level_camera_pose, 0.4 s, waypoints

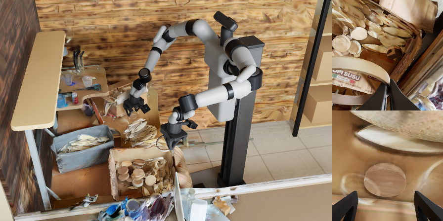R -192 1230 1779, -16 98 14, -65 1 -76, 59. L 21 1002 1196, -12 99 -4, 58 4 -81, 4. Camera 1267, 0 56 83, 100 0 0
R452807695484598514435501424059 L505751549488599496558504419004

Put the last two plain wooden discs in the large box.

R452813695484598513436500423060 L505751549488599496558504419000
